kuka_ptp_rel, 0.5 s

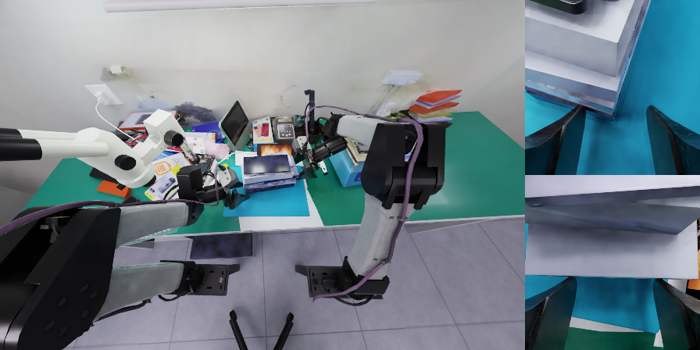R joints 0 129 96 -76 -54 -112, 373 -116 46, -18 81 -56, 98 21 -1, 67. L joints -2 89 21 30 57 32, 285 89 43, 41 -85 -33, -90 -43 1, 55. Camera 56 2 562, 50 3 -87, 1 -100 -3

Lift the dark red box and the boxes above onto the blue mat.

R: PTP_REL {A1 0.69, A2 -0.31, A3 -0.44, A4 0.42, A5 -0.23, A6 0.11}
R: GRIP(66.4)
L: PTP_REL {A1 -1.00, A2 0.05, A3 0.38, A4 -0.89, A5 0.66, A6 0.76}
L: GRIP(55.1)
